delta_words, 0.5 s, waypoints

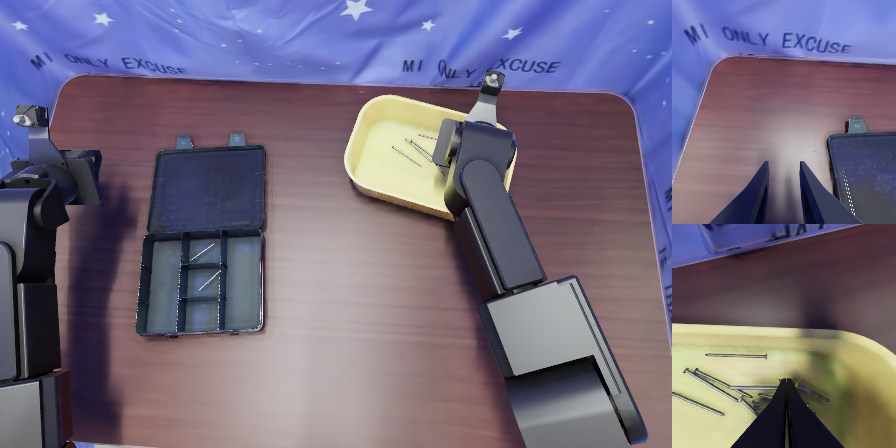R 182 681 349, 13 88 45, 96 0 -28, 0. L -390 622 315, -1 66 75, 100 1 0, 23. Camera 723, -3 95 31, 100 4 0

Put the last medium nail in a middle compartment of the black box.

R right 4 up 9 away 4 tipaway 1 tipright 1 close 1 L right 0 tipaway 0 open 1
